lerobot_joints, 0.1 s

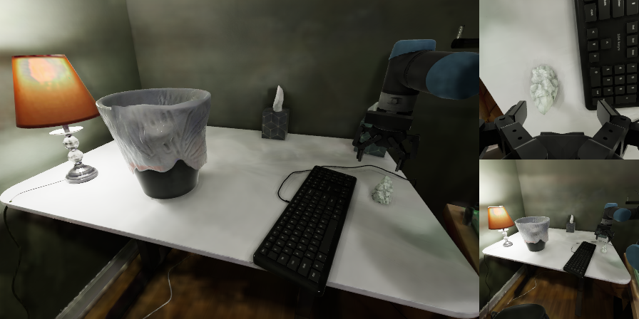R joints -239 -91 138 -138 -92 -138, 301 -249 101, -1 -4 -100, 98 -19 0, 85. Camera 367 424 389, 44 -78 -44, -88 -48 0
{"j1.pos": -238.7, "j2.pos": -91.0, "j3.pos": 137.7, "j4.pos": -138.5, "j5.pos": -91.5, "j6.pos": -137.8, "grip.pos": 100}

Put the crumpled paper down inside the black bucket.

{"j1.pos": -243.2, "j2.pos": -92.5, "j3.pos": 141.5, "j4.pos": -138.7, "j5.pos": -89.9, "j6.pos": -143.3, "grip.pos": 100}
